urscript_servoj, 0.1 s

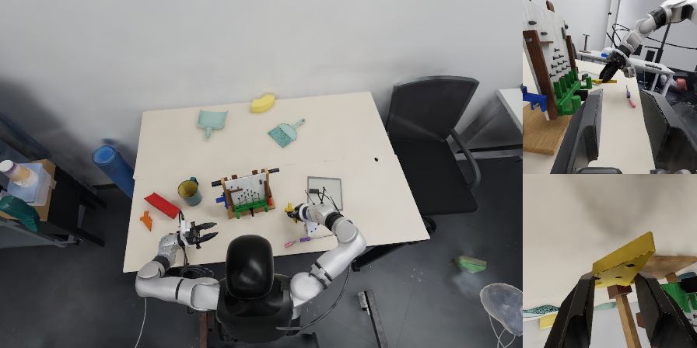R joints -112 -73 127 -3 -67 -19 -13, 318 -145 58, 37 44 -82, -54 82 20, 32. L joints -34 83 -68 5 -101 -44 -77, 229 147 149, 24 -96 15, -96 -22 15, 32. Camera -85 -32 1110, 48 0 -88, -3 -100 -2
servoj([-1.9526, -1.2807, 2.2191, -0.0458, -1.1747, -0.3277, -0.2200]) # right
rq_move(159) # right
servoj([-0.5878, 1.4554, -1.1811, 0.0829, -1.7668, -0.7660, -1.3405]) # left
rq_move(159) # left

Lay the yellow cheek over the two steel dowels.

servoj([-1.9826, -1.2405, 2.1984, 0.0326, -0.9967, -0.4884, -0.3195]) # right
rq_move(255) # right
rq_move(156) # left
